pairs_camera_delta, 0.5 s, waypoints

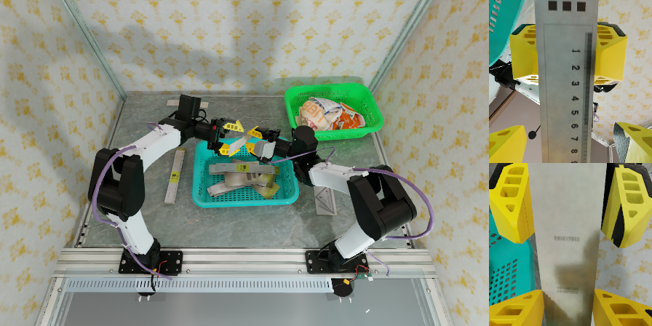R 17 -80 793, -92 -30 23, 19 -89 -42, 34. L -20 -73 756, 97 25 -4, 21 -90 -38, 60. Camera 855, 0 -50 -87

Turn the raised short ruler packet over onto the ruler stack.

R: position x=+0 y=-1 z=+0 rotation rx=-0.4 ry=+0.7 rz=-0.2 grip=-5 | L: position x=+11 y=-1 z=+11 rotation rx=+3.5 ry=-2.0 rz=-1.6 grip=-1
